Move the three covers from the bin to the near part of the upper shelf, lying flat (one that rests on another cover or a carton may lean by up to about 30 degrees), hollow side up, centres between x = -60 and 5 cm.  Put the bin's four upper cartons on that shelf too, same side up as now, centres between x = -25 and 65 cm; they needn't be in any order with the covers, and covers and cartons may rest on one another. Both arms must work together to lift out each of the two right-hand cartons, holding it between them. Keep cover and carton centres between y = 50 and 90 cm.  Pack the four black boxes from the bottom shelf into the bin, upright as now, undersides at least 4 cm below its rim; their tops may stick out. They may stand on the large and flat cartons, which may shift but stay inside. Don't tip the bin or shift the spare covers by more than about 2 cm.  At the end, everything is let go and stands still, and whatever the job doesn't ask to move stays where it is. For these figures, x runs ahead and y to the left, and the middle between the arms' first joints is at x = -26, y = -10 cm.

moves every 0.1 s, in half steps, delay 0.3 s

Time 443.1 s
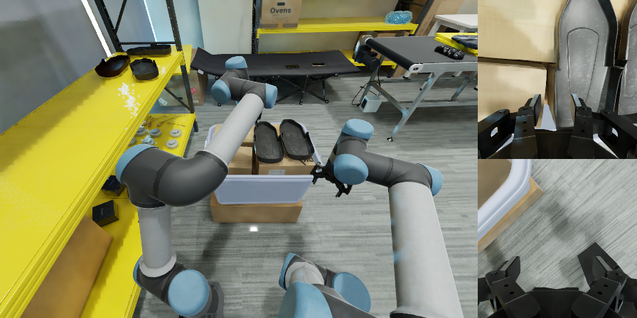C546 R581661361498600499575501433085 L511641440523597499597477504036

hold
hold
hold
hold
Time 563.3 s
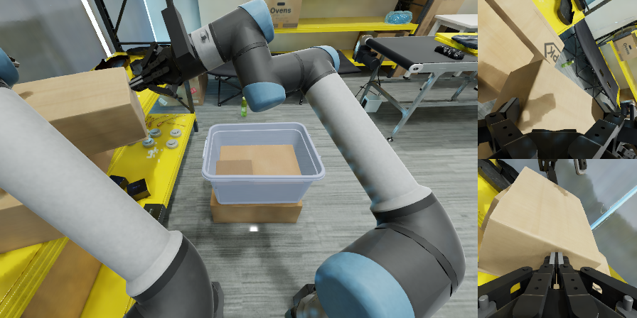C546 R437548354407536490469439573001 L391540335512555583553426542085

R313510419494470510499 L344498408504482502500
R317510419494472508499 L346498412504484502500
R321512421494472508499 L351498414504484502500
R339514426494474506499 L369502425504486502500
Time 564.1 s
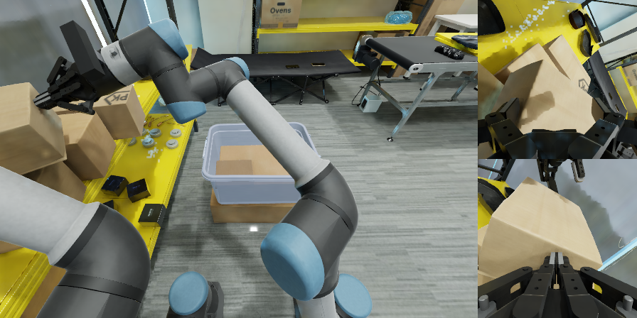C546 R397549340409529471459439568001 L355540315499554584548426548085

R457544470498492502499 L473532485
R471548475498494500499 L486536495
R481552481 L494538498
R487542484 L502528502
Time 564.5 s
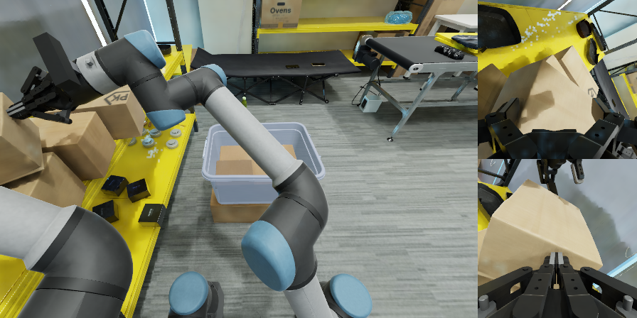C546 R385552335410527465456439566001 L344543308494553584546426550085

R491528484 L506516502
R493516484 L508506504
R495508484 L508500504
R495504484 L508496504
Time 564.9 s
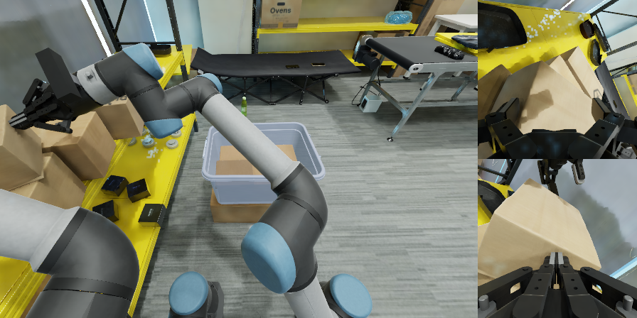C546 R382558334411526464455440566001 L341549307494553584545426550085

R495504484 L508494504
R495504484 L508494504
R495502484 L508494504
R495502484 L508494504
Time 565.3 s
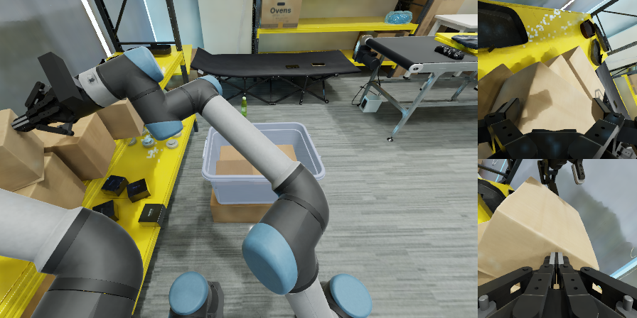C546 R382559334411526464455440566001 L341550307494553584546426550085

R495502484 L508494504
R495502484 L508494504
R495502484 L508494504
R495502484 L508494504
R504502492 L500496496
R512502502 L492498490
R526498511500498500499 L482490491504500502500
R541494522 L474484491508500504500
R575488533500502500499 L470458505516500511500
R606484542 L469434517527500519500
R648498542496508496499 L469422525531500523500
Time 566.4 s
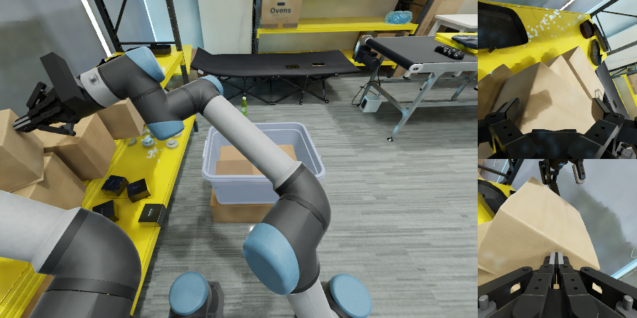C546 R383559334411526463455440566001 L341549306494553585546426549085

R682514541494512492499 L471416529533500523500
R708532538490516488499 L500430540525498515500
R724544535487518486499 L526442551516498507500
R731552533487520486499 L569450579508496498500
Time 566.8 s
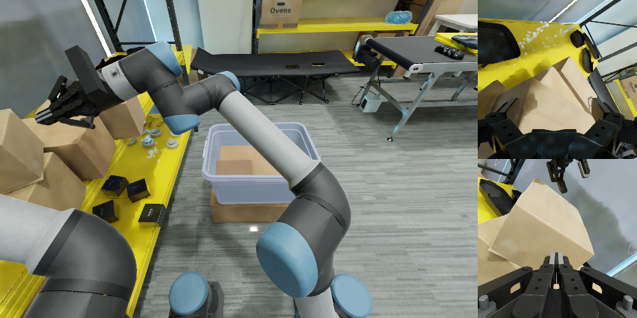C546 R395558339411527464455440567001 L337543308491544589551425543085

R733556531487522486499 L602452606502496490500
R735560531485524487499 L635456633499494480500
R735560531485524485499 L660458654497492472500
R735562531483526483499 L677468665497486464500
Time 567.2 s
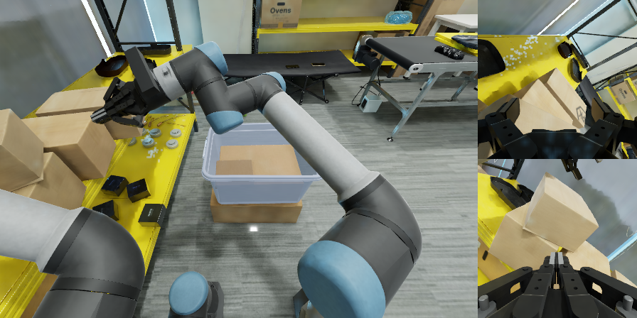C546 R421562344410530470457445572001 L339536314488537592553424537085

R733564533481528483499 L687476671496484458500
R733566533481532481499 L691498671494478454500
R731566533479536479499 L691516667494474452500
R732568535477538477499 L684556653486470455500
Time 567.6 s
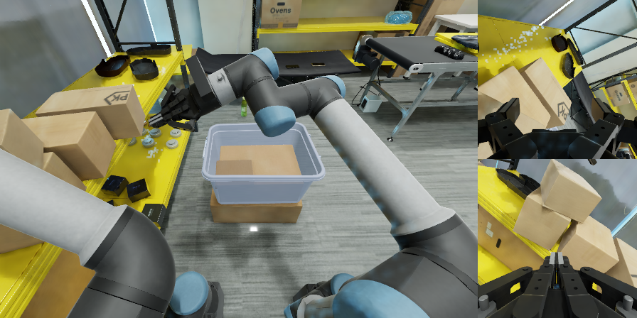C546 R449569348409535477462452579001 L357531332489540591544419540085

R732570535477540475499 L676592641482466459500
R732572537475542473499 L663634620475464465500
R730572537473544471499 L650664604469464469500
R730572539473548471499 L640690591471466471500
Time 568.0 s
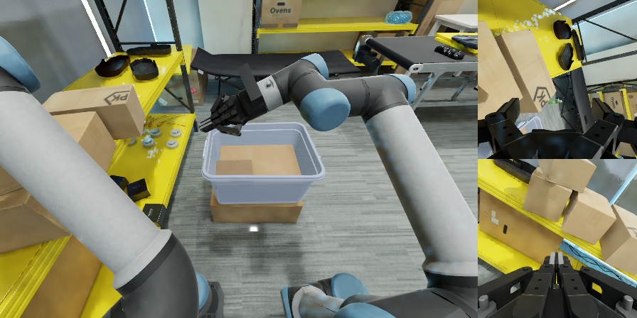C546 R474576352410541486469461587001 L377532351489545589526415546085

R730574539471550469499 L629706581473466473500
R730574541471552467499 L621718575481470473500
R730576541469554467499 L613726574487472472500
R732576537469554465499 L605734574493474472500
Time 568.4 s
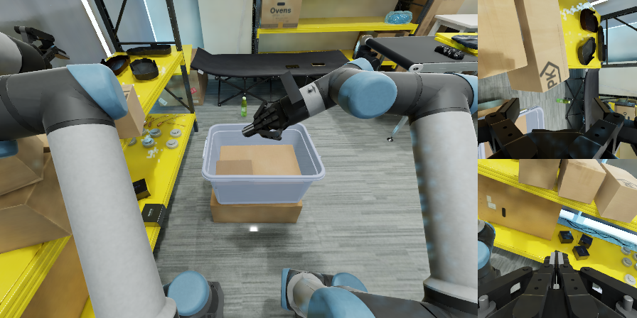C546 R505586358414552499484475595001 L398552367484558580503420559085

R732578535469556465499 L597738574497476472500
R733578529469556465499 L581740569497472472500
R733578525469556465499 L567740563495468472500
R735578519469556465499 L546740552491464476500
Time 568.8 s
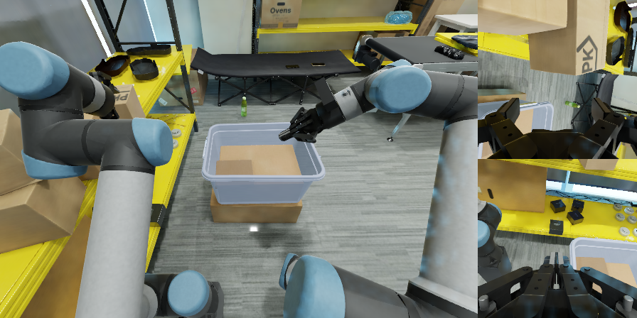C546 R533595364423564510503488599001 L412579376482565573486424564085

R737576513469556465499 L530740541487460480500
R736576507469556465499 L507740526484454489500
R738576503469556465499 L489740514482448495500
R738576497469556465499 L470738505484442501500
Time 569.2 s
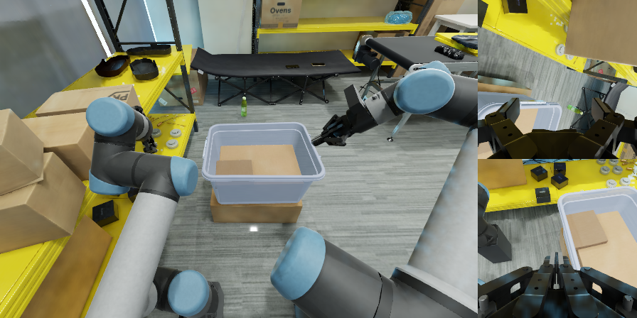C546 R561604367437576517525498597001 L420608384480569570470428563085

R738576493469556465499 L454738498486438507500
R738576489469556465499 L442740494492436512500
R738576485469556465499 L434742493497434516500
R739576479469556465499 L424744493501434520500
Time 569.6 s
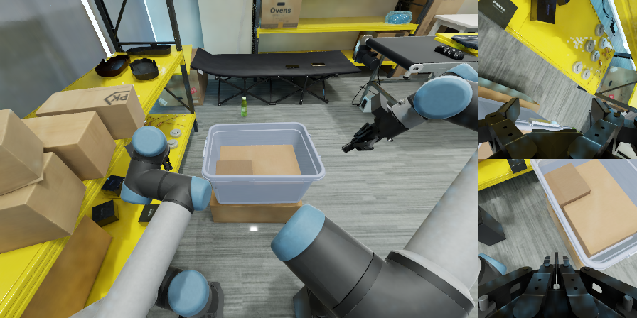C546 R589613368454586520546505588001 L420636387470575559454434560085

R739576475469556465499 L416746493503434522500
R739576471469556465499 L408742496505436524500
R739576469469556465499 L402740496505438526500
R725572469471554467499 L400734496507442528500
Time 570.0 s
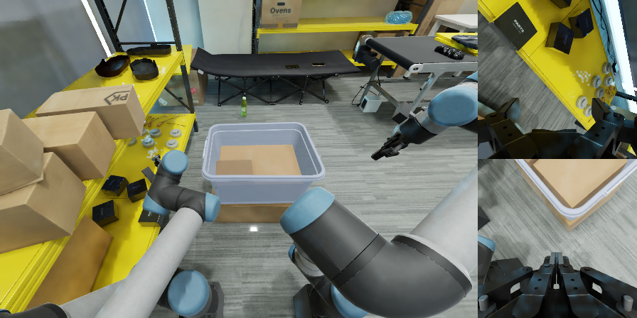C546 R617622366471594517566507574001 L412665386451574546443432547085

R713568470473550469499 L400730494507444530500
R679556473477542475499 L405720488509448530500
R649548476481536479499 L413714481509450528500
R603534484487524486499 L429688479509456524500
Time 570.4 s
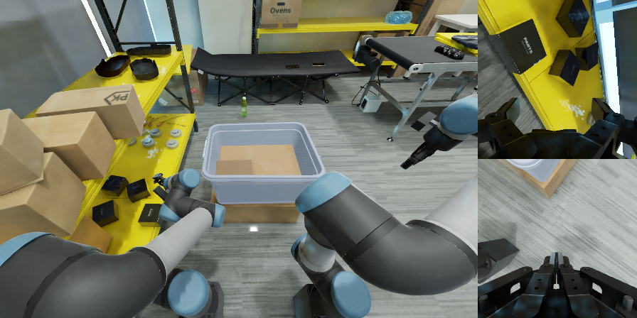C546 R645630363489599509582504557001 L401694387433567533440425530085

R566522489492516492499 L443664478507462520500
R538512495496508496499 L461614484505474514500
R520506497 L476574491504482510500
R510504500 L486540495502490506500
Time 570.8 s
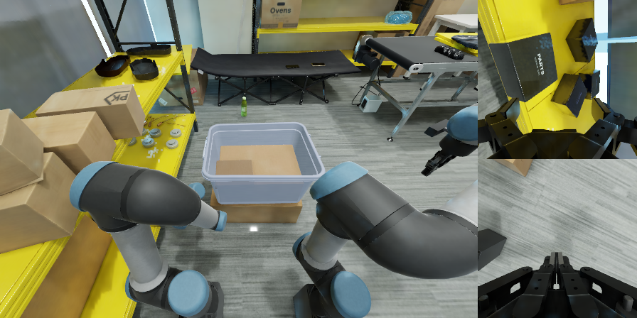C546 R663636360498600502590501544001 L392717386421558521444419516085

R506502500 L492520498502496504500
R504502500 L496510500
L498504502
hold
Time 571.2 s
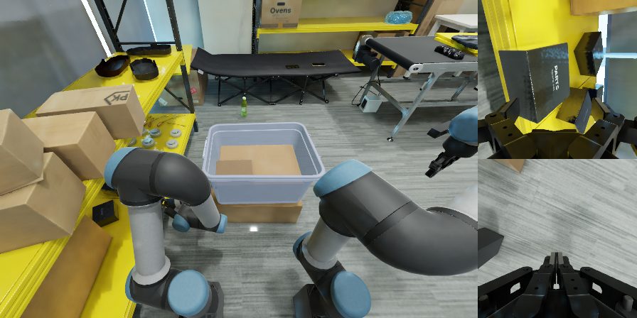C546 R667637360500600500591500541001 L387730384416553513447415509085

hold
hold
hold
hold
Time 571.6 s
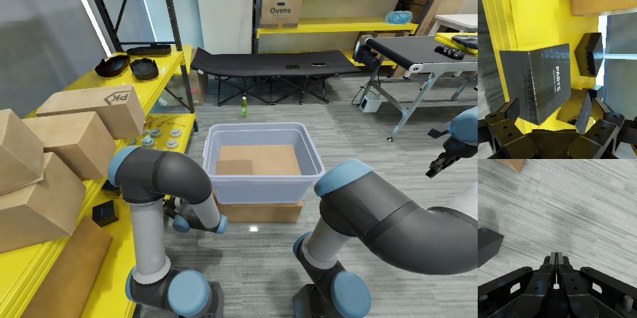C546 R667638360500600500591500541001 L387731384416552513448415508085

L500522496500496508500
L500544494501494518500
L500570490503492528500
L500588488503492536500
L496588488503492534500
L492582490503492532500
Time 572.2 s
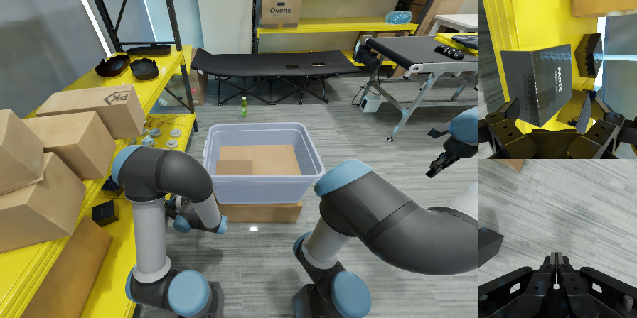C546 R667638360500600500591500541001 L387733384414550512451413507085

L482560493503492524500
L474542495501492516500
L466524497500492510500
L462514497500492504500
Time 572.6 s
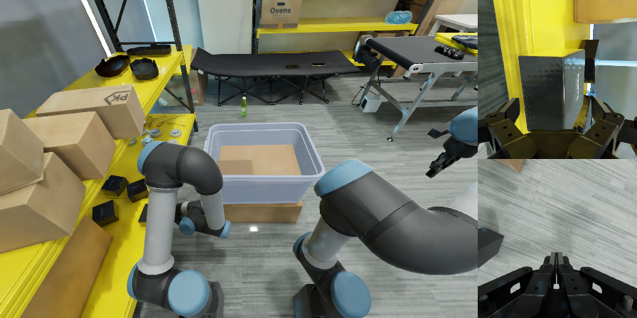C546 R667638360500600500591500541001 L386743382408537509463407504085

L458508500500490502500
L456504500500490500500
L466500499500492500500
L478496499
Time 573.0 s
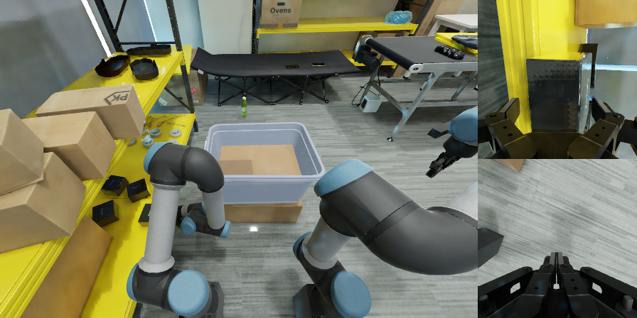C546 R667637360500600500591500541001 L382747382406532506468405502085

L488488498
L494480498
L498470500
L498464500
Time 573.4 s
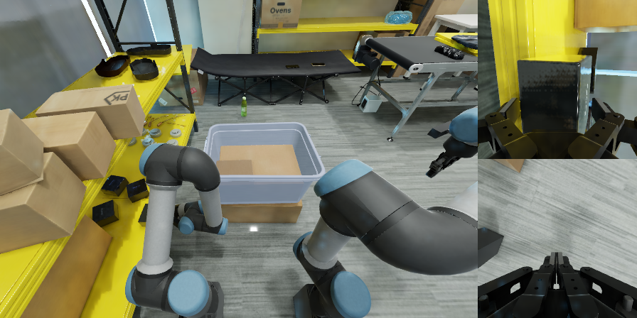C546 R667637360500600500591500541001 L378747382405532503468405501085

L500464500
L500464498
L500468498500500500481
L500470498500500500481
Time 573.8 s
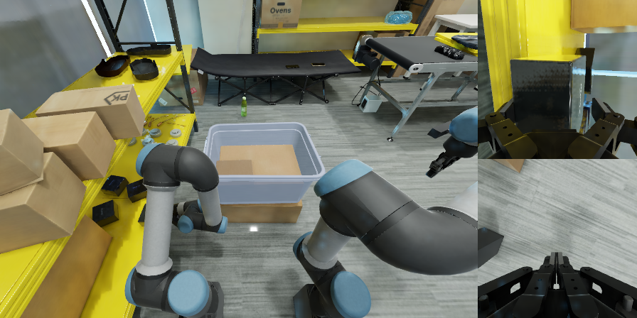C546 R667637360500600500591500541001 L378745382405532502468405501085

L500470498500500500460
L500472498500500500460
L500474496500500500460
L500478496500500500460
